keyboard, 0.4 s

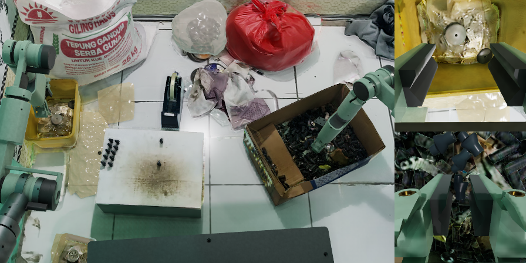R 382 1308 515, -9 99 -6, 72 11 69, 14. L -446 1193 606, -7 99 11, -3 -11 99, 45. Camera 1355, 0 92 40, 100 0 0

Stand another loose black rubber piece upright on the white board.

R> a1 f5 s1 x1 L> z2
